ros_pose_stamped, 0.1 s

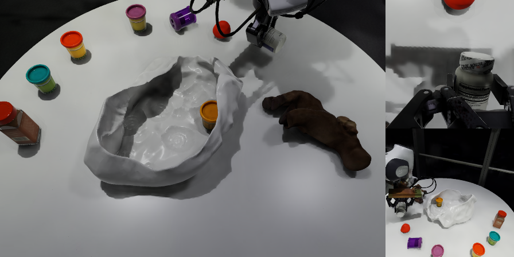R 496 215 58, -16 13 -98, -81 55 20, 48. Camera 1008 52 563, -46 0 -89, -1 100 0
pose: {position: {x: 0.4962, y: 0.2152, z: 0.0578}, orientation: {x: 0.463, y: -0.880, z: -0.094, w: 0.043}}
gripper: {position: 0.0485}

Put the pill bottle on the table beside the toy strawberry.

pose: {position: {x: 0.4996, y: 0.2118, z: 0.0407}, orientation: {x: 0.475, y: -0.876, z: -0.076, w: 0.042}}
gripper: {position: 0.0089}
